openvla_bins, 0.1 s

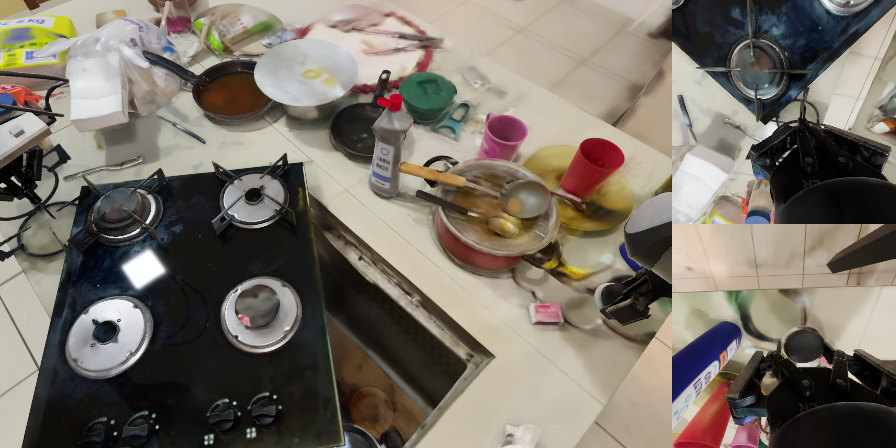R 485 131 742, -9 46 88, -74 57 -37, 70. L -539 -48 764, 3 56 83, -57 69 -44, 4. Camera 748, 0 -55 -84

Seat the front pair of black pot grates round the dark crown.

128 128 128 128 128 128 164 128 128 128 129 128 128 1
